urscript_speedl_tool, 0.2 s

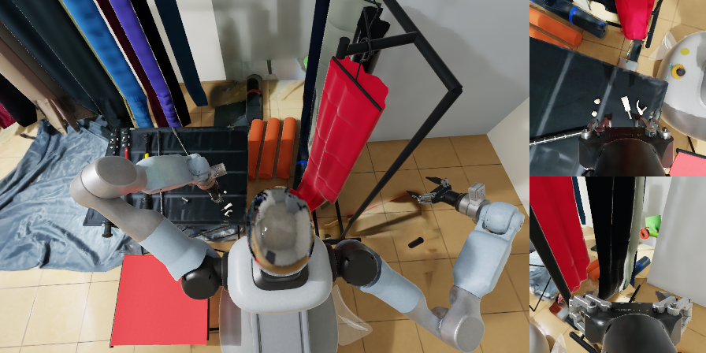R 567 1012 479, -44 60 67, 84 0 55, 104. L -216 1150 484, 14 99 4, 33 -1 -94, 37. Camera 1232, -2 89 46, 100 2 0

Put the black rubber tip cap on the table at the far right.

speedl(in_tool([0.000, 0.000, 0.000, 0.00, 0.00, 0.00]), a=5) # right
rq_move(0) # right
speedl(in_tool([-0.209, -0.115, -0.074, -0.14, -0.01, 1.19]), a=5) # left
rq_move(162) # left
